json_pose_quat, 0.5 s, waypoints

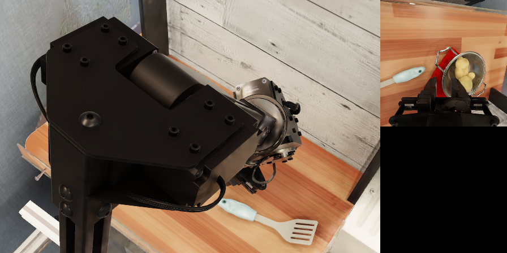R 244 36 49, 1 41 -91, 3 91 41, 22. Camera -7 -111 618, 42 31 -86, 59 -80 0
{"arm": {"position": [0.244, 0.036, 0.049], "rotation": [0.001, -0.018, -0.977, -0.211], "gripper": 0.022}}

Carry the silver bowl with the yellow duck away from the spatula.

{"arm": {"position": [0.243, 0.042, 0.033], "rotation": [-0.005, -0.016, -0.979, -0.201], "gripper": 0.021}}
